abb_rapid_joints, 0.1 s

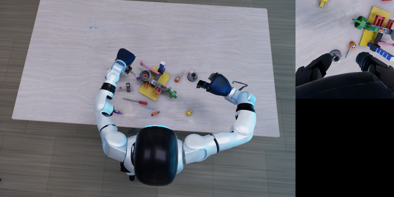R joints -64 -85 67 33 -48 -60 -67, 281 -227 192, 20 34 -92, 21 90 38, 43, tips -19 63 129, -18 115 127, -51 51 53. L joints -65 39 -39 42 48 -8 -15, 414 151 113, 3 18 -98, 80 -59 -8, 13, tips 1 72 125, 2 92 129, 43 43 56. Camera 31 27 996, 23 1 -97, 3 -100 0
T_ROB_R: MoveAbsJ [-63.8,-84.8,66.7,32.9,-48.0,-60.4,-67.4], vmax, fine, tool0;
T_ROB_R: g_MoveTo 42.8;
T_ROB_R: Set_thumb [-19.4,63.2,128.8];
T_ROB_R: Set_index [-18.3,114.8,126.6];
T_ROB_R: Set_middle [-51.3,50.9,53.5];
T_ROB_L: MoveAbsJ [-64.9,38.5,-38.9,42.2,48.0,-8.1,-15.4], vmax, fine, tool0;
T_ROB_L: g_MoveTo 13.3;
T_ROB_L: Set_thumb [0.7,72.5,124.6];
T_ROB_L: Set_index [1.7,91.9,129.3];
T_ROB_L: Set_middle [42.7,42.5,56.4];

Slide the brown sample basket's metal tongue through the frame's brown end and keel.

T_ROB_R: MoveAbsJ [-63.8,-84.8,66.8,32.9,-48.0,-60.4,-67.4], vmax, fine, tool0;
T_ROB_R: g_MoveTo 49.9;
T_ROB_R: Set_thumb [-19.2,63.9,128.7];
T_ROB_R: Set_index [-18.2,114.2,126.6];
T_ROB_R: Set_middle [-51.3,50.9,53.4];
T_ROB_L: MoveAbsJ [-65.6,34.2,-41.3,50.2,52.5,-4.3,-8.5], vmax, fine, tool0;
T_ROB_L: g_MoveTo 0.0;
T_ROB_L: Set_index [1.8,92.0,129.3];
